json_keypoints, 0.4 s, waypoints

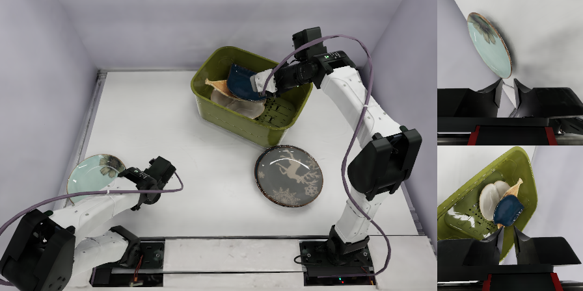R 467 -108 240, 35 66 -66, 70 29 65, 24. L 165 345 59, 38 57 -73, -41 -61 -68, 28. Camera -108 43 854, 49 0 -87, -1 -100 0
{"right": {"points": [424.5, -186.8, 319.3, 451.3, -113.8, 225.3, 481.9, -101.3, 253.8]}, "left": {"points": [120.3, 277.4, 147.0, 155.7, 330.7, 42.6, 175.1, 360.0, 75.2]}}

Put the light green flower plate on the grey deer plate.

{"right": {"points": [418.3, -190.0, 300.3, 435.6, -121.3, 200.9, 470.5, -108.8, 225.6]}, "left": {"points": [122.6, 277.3, 140.8, 159.1, 329.4, 36.2, 178.8, 359.1, 69.2]}}
